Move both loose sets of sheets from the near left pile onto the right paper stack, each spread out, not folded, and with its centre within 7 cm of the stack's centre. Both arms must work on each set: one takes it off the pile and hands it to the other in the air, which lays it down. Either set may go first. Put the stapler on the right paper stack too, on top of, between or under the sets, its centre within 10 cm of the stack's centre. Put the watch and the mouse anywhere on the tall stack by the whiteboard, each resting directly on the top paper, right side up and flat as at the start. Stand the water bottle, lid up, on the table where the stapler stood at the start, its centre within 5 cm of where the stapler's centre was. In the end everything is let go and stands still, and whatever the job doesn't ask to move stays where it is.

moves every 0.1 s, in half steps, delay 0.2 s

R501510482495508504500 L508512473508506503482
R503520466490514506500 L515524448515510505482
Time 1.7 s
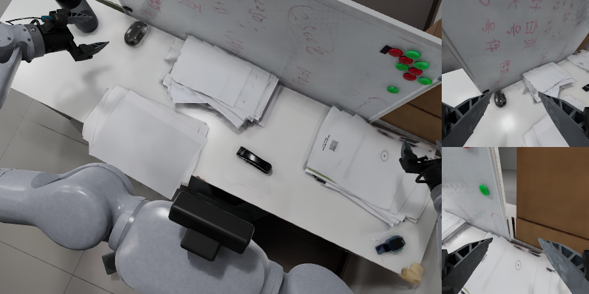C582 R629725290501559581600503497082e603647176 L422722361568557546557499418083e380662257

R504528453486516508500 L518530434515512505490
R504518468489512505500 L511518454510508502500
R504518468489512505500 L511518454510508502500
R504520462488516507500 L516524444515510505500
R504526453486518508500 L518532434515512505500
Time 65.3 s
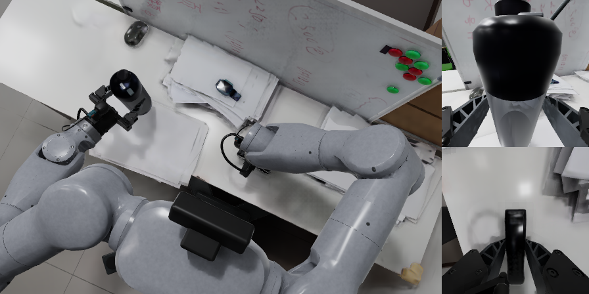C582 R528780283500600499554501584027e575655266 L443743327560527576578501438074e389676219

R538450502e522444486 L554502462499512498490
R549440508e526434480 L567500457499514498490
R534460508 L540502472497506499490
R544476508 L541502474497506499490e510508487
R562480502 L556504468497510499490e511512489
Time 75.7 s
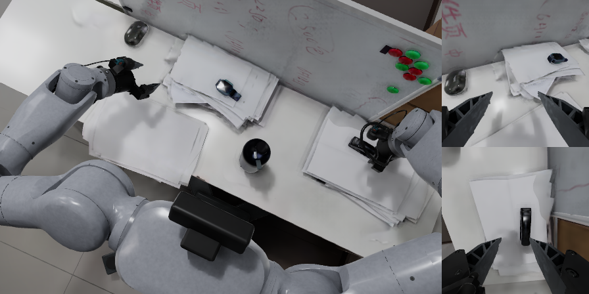C582 R611752285500600499554501584050e598628237 L449756344554573541567492426081e384676254

L469502556493492509500
L464496569496490510500
L476498547497494508500
L476498547496494506500
L469500556493492509500
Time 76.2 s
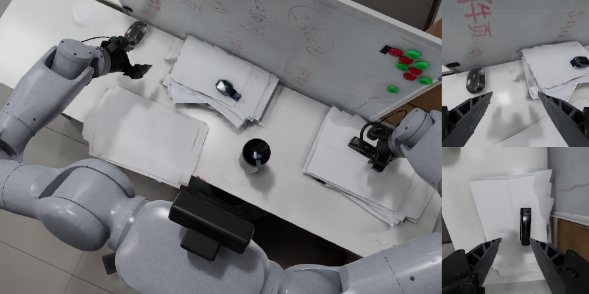C582 R611752285500600499554501584050e598628237 L442756358546579541573494432081e385676265

L464496569494490511500
L477494549498494505500
L477496549496492506500
L469504556493490509500
L472496564495490509500
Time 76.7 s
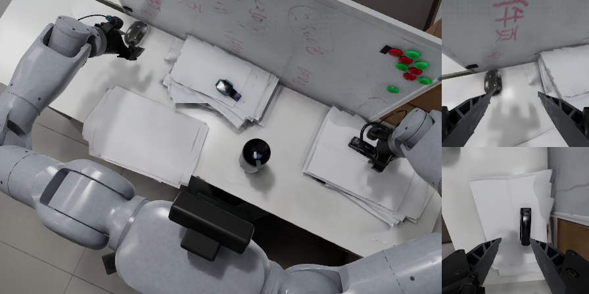C582 R611752285500600499554501584050e598628237 L435757370537584540577496437081e390677274

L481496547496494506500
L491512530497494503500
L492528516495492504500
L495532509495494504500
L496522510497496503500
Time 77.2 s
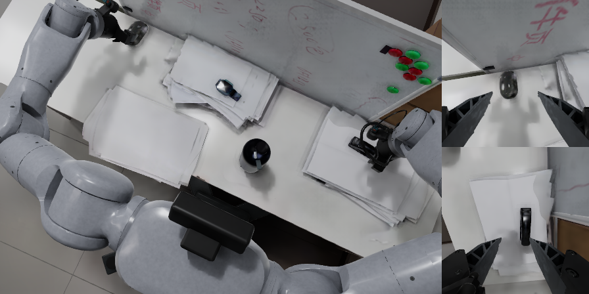C582 R611752285500600499554501584050e598628237 L429759381529588538581498442081e396681283

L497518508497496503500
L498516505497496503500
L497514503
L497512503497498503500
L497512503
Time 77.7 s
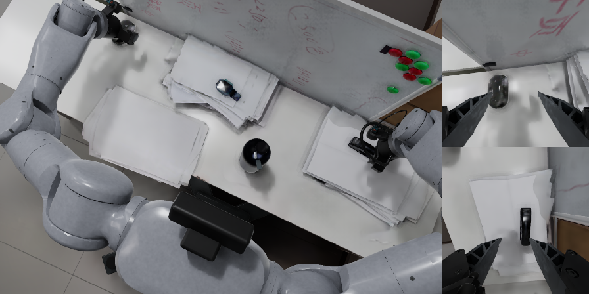C582 R611752285500600499554501584050e598628237 L428764382525590537583499445081e400684286

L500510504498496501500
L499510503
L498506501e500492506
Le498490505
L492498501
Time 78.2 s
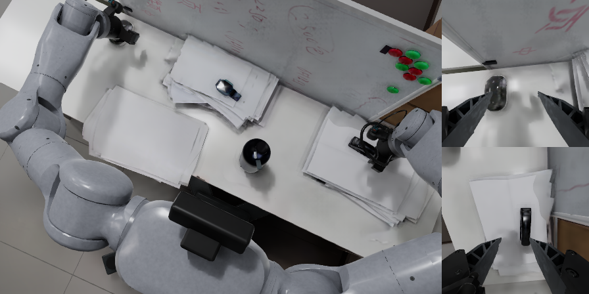C582 R611752285500600499554501584050e598628237 L428767383524590536585499447081e402685287

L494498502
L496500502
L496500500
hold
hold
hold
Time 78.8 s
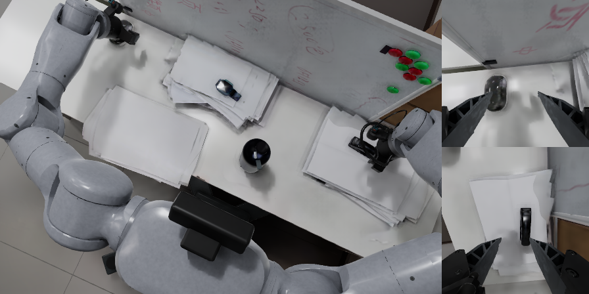C582 R611752285500600499554501584050e598628237 L428767383523590536585500447081e402684287

hold
L471506503504502500500
L442514507510502498500
L422522504511500500500
L452516498
L476528510503500501500
L487546525506502498500
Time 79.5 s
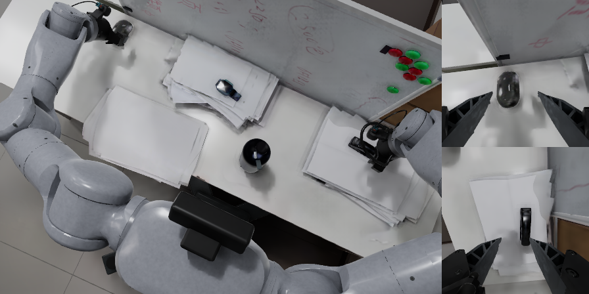C582 R611752285500600499554501584050e598628237 L418769385524588542584503446081e401684287

L501552523
L512544519
L518532518
L517530515
L513516510499500498468
